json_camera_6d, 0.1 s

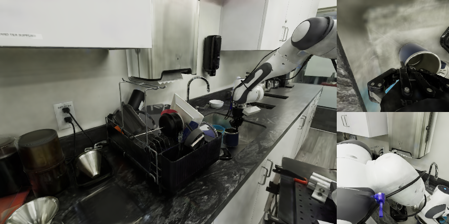R 452 125 1089, 1 95 31, -84 18 -52, 6. Camera 442, -1 -94 -34
{"arm": {"position": [0.452, 0.125, 1.089], "rotation": [0.547, 0.259, -0.796, -0.837, 0.178, -0.518], "gripper": 0.006}}

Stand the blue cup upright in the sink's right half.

{"arm": {"position": [0.448, 0.137, 1.107], "rotation": [0.547, 0.278, -0.790, -0.837, 0.193, -0.512], "gripper": 0.000}}
